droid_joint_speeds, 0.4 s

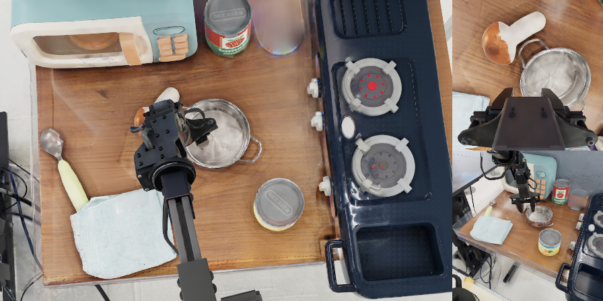R joints 10 22 10 -9 53 -10, 355 44 60, 8 -10 -99, 41 -91 13, 35. Camera 151 2 992, 20 -1 -98, -6 -100 0

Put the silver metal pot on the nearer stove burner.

[0.00, 0.05, -0.07, 0.01, 0.03, -0.04, 0.39]
